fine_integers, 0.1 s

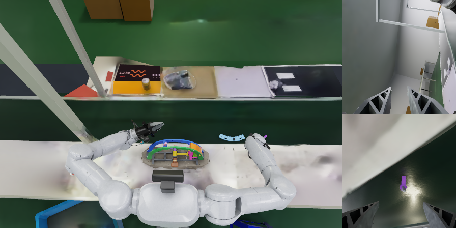R 451 -581 87, 44 -49 -75, 73 69 -2, 45. L 455 64 293, 34 -91 26, -9 -30 -95, 17. Camera -124 -32 1317, 53 4 -85, 3 -100 -2
45063,-58142,8707,9646,22671,-3900,4530,45544,6352,29313,-4977,17709,-23865,1681

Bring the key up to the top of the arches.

45594,-58312,8594,9685,22598,-3836,4621,45547,6356,29325,-4987,17704,-23855,1676
